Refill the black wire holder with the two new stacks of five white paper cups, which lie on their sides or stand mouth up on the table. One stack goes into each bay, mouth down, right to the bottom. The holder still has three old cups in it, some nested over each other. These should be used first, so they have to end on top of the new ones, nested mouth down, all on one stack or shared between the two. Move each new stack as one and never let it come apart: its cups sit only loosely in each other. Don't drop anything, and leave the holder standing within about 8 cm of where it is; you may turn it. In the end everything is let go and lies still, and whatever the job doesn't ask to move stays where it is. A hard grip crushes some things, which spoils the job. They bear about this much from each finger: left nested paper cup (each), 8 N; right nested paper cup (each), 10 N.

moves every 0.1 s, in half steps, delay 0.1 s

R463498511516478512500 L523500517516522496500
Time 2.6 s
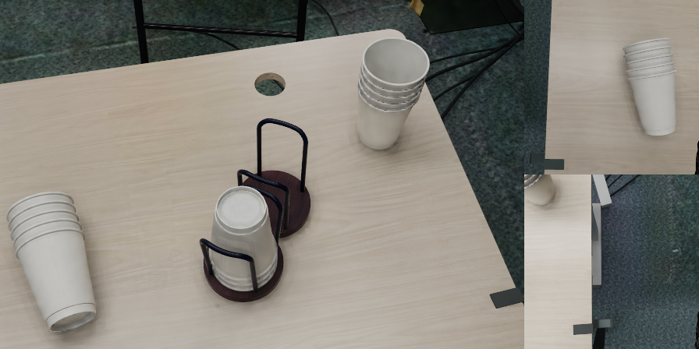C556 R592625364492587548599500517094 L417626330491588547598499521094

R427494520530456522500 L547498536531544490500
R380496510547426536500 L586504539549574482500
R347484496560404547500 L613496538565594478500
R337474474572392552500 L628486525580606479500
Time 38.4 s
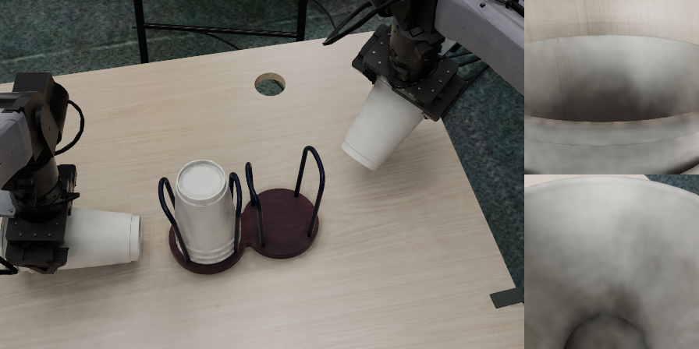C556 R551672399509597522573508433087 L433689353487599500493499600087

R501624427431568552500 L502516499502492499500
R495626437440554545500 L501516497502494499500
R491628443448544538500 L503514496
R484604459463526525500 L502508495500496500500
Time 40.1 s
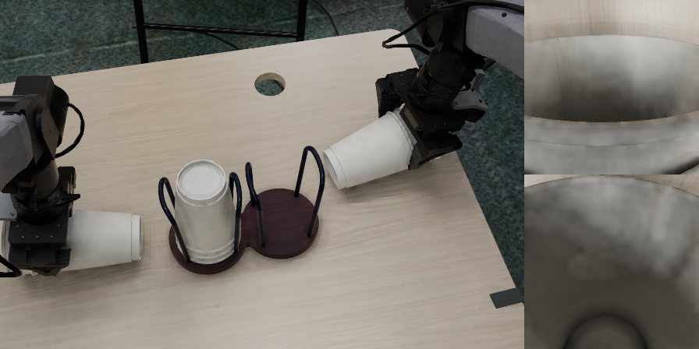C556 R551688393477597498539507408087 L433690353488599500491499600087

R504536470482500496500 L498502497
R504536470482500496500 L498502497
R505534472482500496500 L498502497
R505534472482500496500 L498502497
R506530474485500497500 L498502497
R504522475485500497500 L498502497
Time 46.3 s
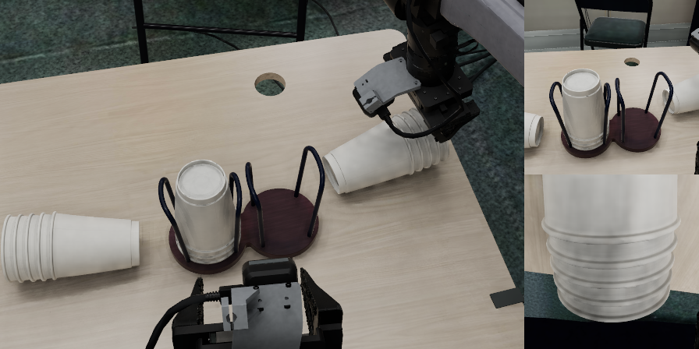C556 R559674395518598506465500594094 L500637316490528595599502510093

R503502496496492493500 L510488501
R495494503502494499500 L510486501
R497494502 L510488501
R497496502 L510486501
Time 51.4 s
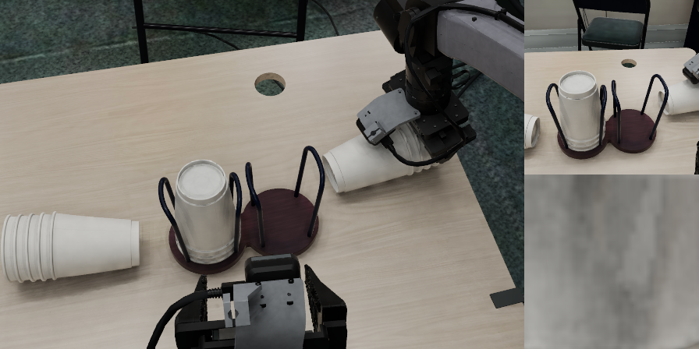C556 R562690398519598509460500592094 L501636316491528596600500510093

hold
R499500498500500500491
R499500498500500500491
R499500498500500500495
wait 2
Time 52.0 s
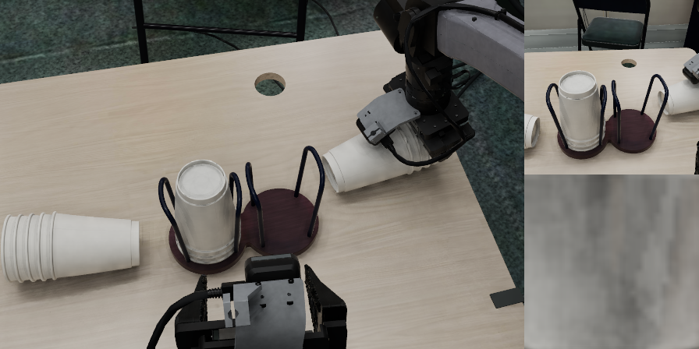C556 R563690398519598509460500592087 L501636316491528596600500510093

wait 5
R499484489488498516500
R499468482479496532500
R487454473463496562500
R474438469453496585500
R450422459450496603500
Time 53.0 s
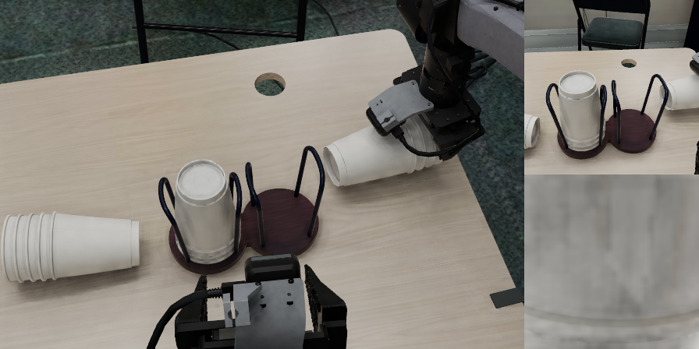C556 R564686397503600501463500593087 L501636316491528596600500510093

R430424443444496613500
R404426425442496614500
R384412423447498614500
R361384410458502606500
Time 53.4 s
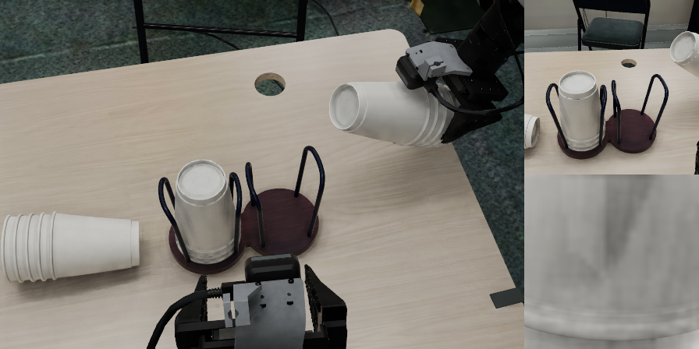C556 R558675394455588484465499594087 L501636316491528596600500510093

R348362403466506596500
R345366394467508594500
R342360405476510593500
R361374426482510592500
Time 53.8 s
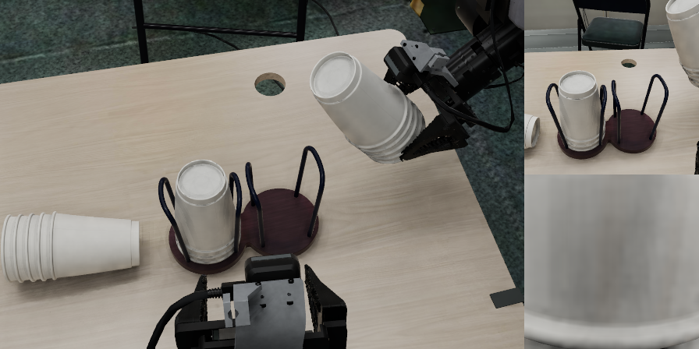C556 R539664379424558472468504595087 L501636316491528596600500510093

R381398447482510588500
R411422471486506574500
R430432484494500563500
R445432500503498551500
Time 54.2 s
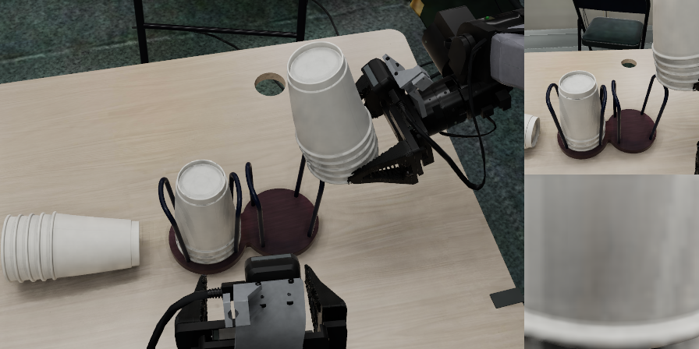C556 R523657367408528472473505596087 L501636316491528596600500510093

R457436501507496542500
R464438501509494534500
R466440501511492528500
R467442498512492525500
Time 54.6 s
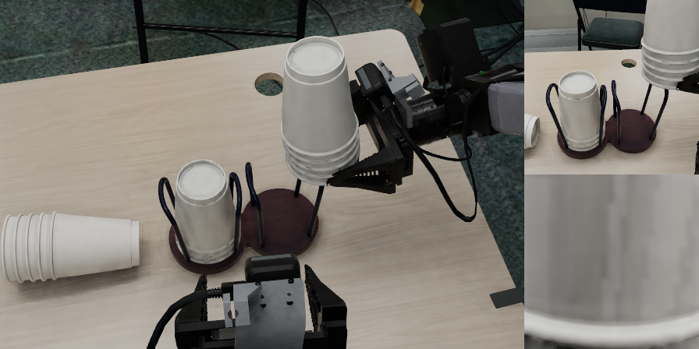C556 R518657367404515475476505597087 L501636316491528596600500510093

R467444491514492524500
R463462495512496521500
R456476504511500519500
R455488505510500517500
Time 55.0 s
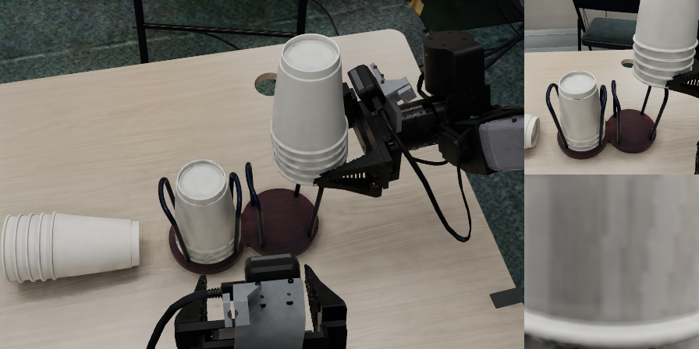C556 R514655366403507476476505597087 L501636316491528596600500510093

R454508503506502515500
R463526504508504514500
R473534506512504514500
R483534507510506510500
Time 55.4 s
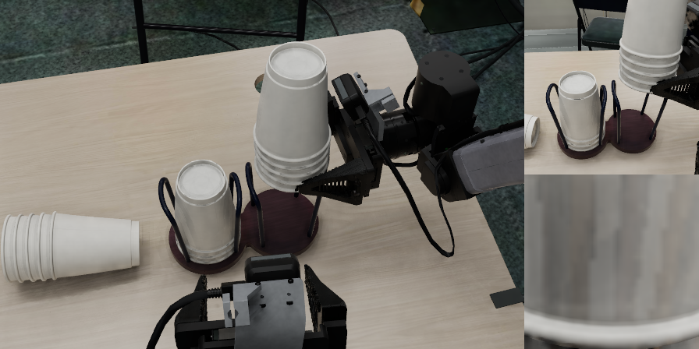C556 R509659365403502475475505597087 L501636316491528596600500510093

R488532507508506507500
R488514507510504506500
R486506508510504506500
R486504508507502505500
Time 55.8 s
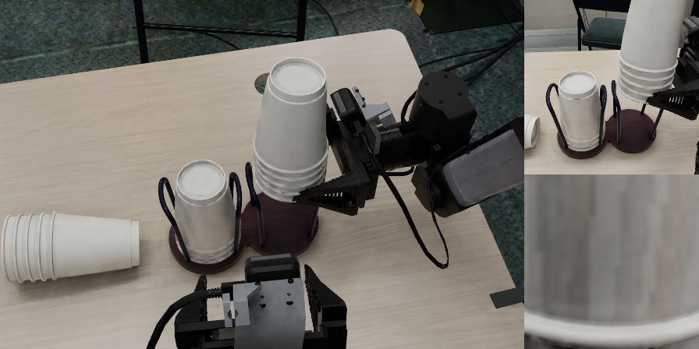C556 R509663365403501476476504597087 L501636316491528596600500510093

R486506508506502503500
R489498509506500503500
R491488509506500503500
R491488509506500503500
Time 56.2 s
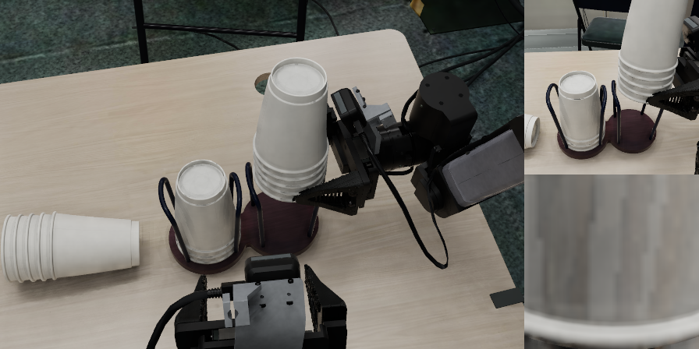C556 R509663365403501476476503597087 L501636316491528596600500510093

R490488510506500503500
R490488510506500503500
R490488510506500503500
R491488512506500503500
R491488512506500503500
R491488512506500503500
R490488510506500503500
R491488512506500503500
R491490509506500503500
R491492509506500503500
R491492509506500503500
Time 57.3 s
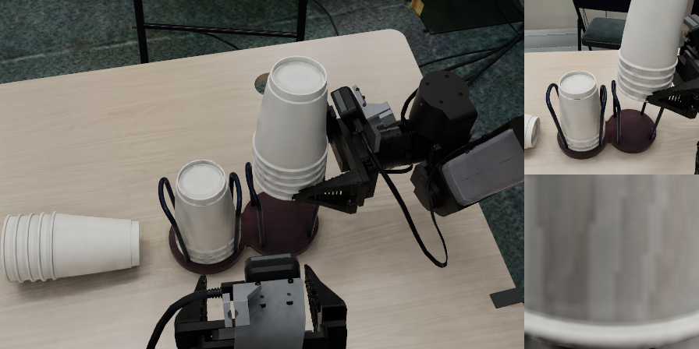C556 R509663365403501476476502597087 L501636316491528596600500510093

R491492509506500503500
R491492509506500503500
R491492509506500503500
R492496507
R495502503
R497506499
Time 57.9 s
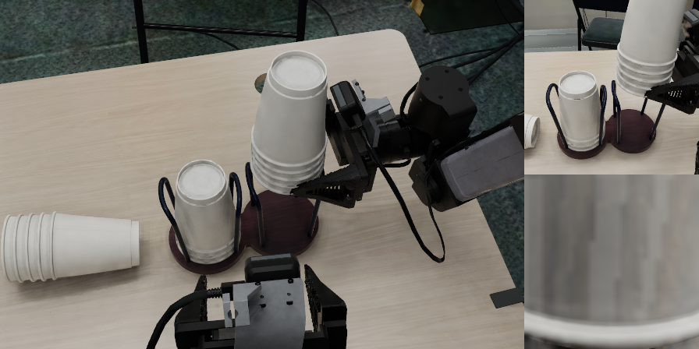C556 R508661366403500476476500597087 L501636316491528596600500510093

R497504499
hold
hold
hold
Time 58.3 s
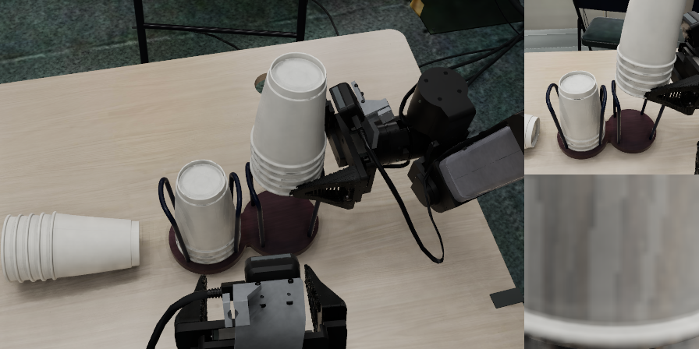C556 R508662366403500475475499597087 L501636316491528596600500510093

hold
R494500494
R492500490500498500500
R493500492
hold
R505500504
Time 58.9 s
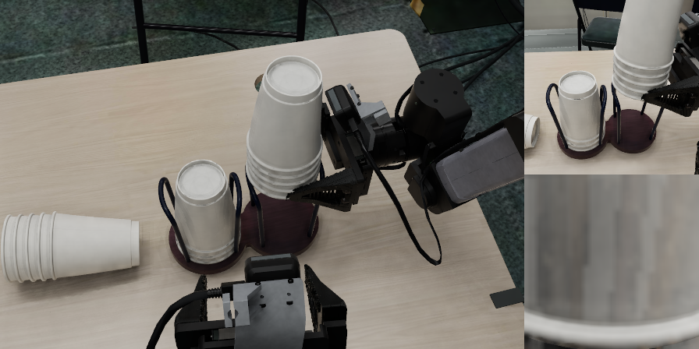C556 R507662365403500474474499597087 L501636316491528596600500510093

R507500508
R507500508
R507500508
R507502508
R506502506
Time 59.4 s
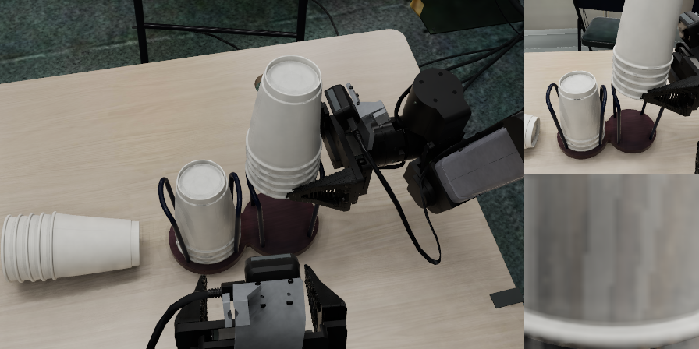C556 R507661365403500474474499597087 L501636316491528596600500510093

R505500504
R505500504
R505500504
R505500504
R505500504
R505500504
R505500504
R504500503
R504500503
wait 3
R507500505500504500500
R510500510
R509500509
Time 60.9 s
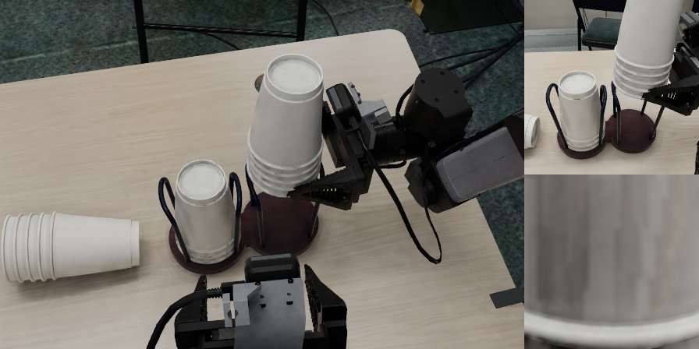C556 R507662366403500475475499597087 L501636316491528596600500510093

R505500504
hold
R497500495
R497500495
R498500497
R498500497
R497500495
R497500495
R498500497
R497500495
R498500497
R498500497
R497500495
R497500495
R498500497
R497500495
R491500489
R486500483500496500500
R489500483
R491500487
R494500490
R497500495500500500500
R497500495
R497500495
R496500493
R496500493
R496500493
R496500493
R496500493
R496500493
R496500493
R496500493
R499500494
R499500494
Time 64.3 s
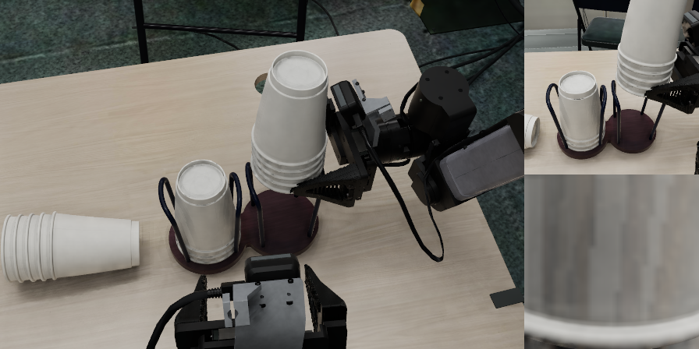C556 R508662367403500476476499597087 L501636316491528596600500510093

R500500496
hold
hold
hold
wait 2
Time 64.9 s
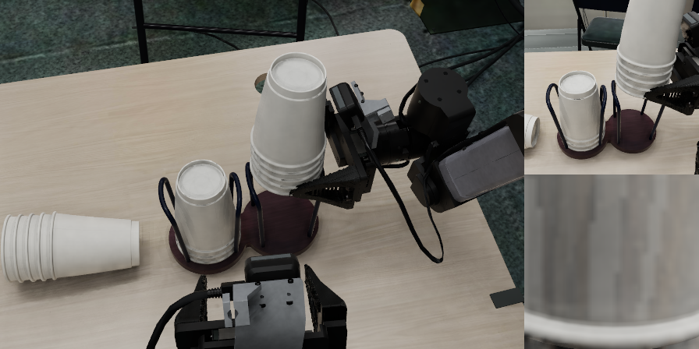C556 R508662366403500476476500597087 L501636316491528596600500510093

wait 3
R495496496500498500500
R491496491
R491496491
R495496496
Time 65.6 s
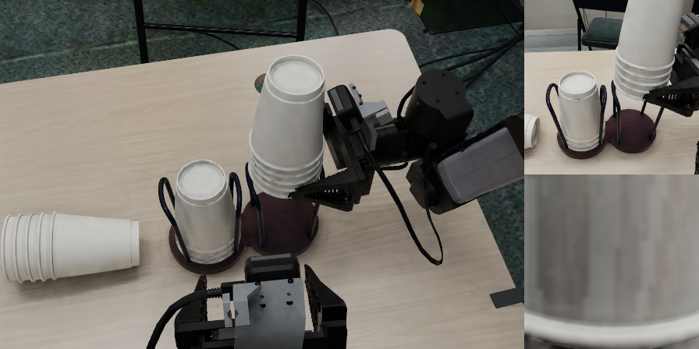C556 R507662365403500474474500597087 L501636316491528596600500510093

R503496505
R508496510
R508496510
R508496510
R505496509
R504496507
R504496507
R504496507
R504496507
R504496507
R504496507
R504496507
R504496507
R503496505
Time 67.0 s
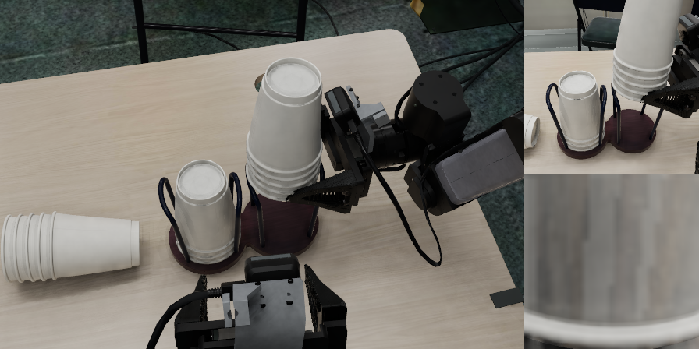C556 R507662365403500474474500597087 L501636316491528596600500510094

R502496503
R498496501
R498496501
R498496501
R498496501
R498496501
R498496501
hold
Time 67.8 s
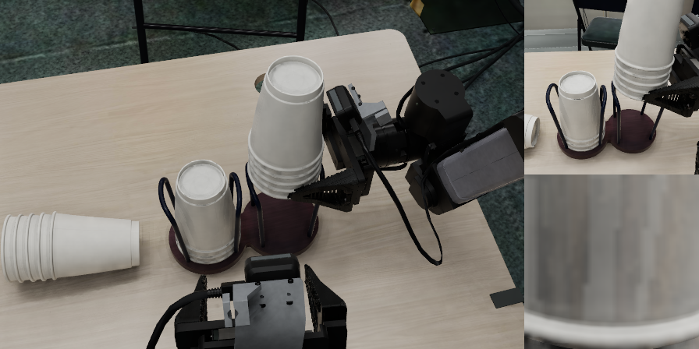C556 R507662366403500475475500597087 L501636316491528596600500510094

hold
hold
hold
R504500503500502500500
R507498508
